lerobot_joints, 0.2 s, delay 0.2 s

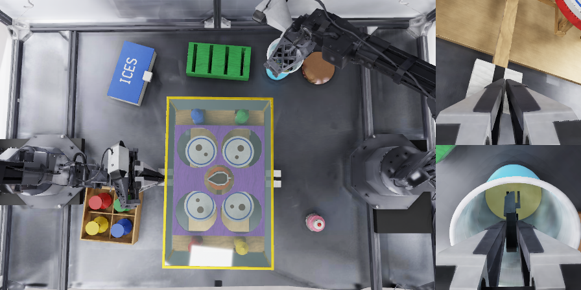R joints -45 12 13 -1 59 1, 294 -174 103, 6 7 -100, 70 -71 -1, 8. L joints -5 -1 75 1 -42 -24, -21 150 64, -6 -85 -53, -92 -16 35, 0. Camera -2 -7 865, 9 1 -100, 0 -100 -1
{"right_j1.pos": -45.2, "right_j2.pos": 12.1, "right_j3.pos": 12.9, "right_j4.pos": -0.6, "right_j5.pos": 59.4, "right_j6.pos": 1.3, "right_grip.pos": 14, "left_j1.pos": -4.6, "left_j2.pos": -1.4, "left_j3.pos": 75.2, "left_j4.pos": 0.5, "left_j5.pos": -42.3, "left_j6.pos": -24.1, "left_grip.pos": 0}

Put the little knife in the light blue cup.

{"right_j1.pos": -45.3, "right_j2.pos": 11.9, "right_j3.pos": 13.9, "right_j4.pos": -0.9, "right_j5.pos": 59.3, "right_j6.pos": 1.4, "right_grip.pos": 0, "left_j1.pos": -4.6, "left_j2.pos": -1.4, "left_j3.pos": 75.2, "left_j4.pos": 0.5, "left_j5.pos": -42.3, "left_j6.pos": -24.1, "left_grip.pos": 0}
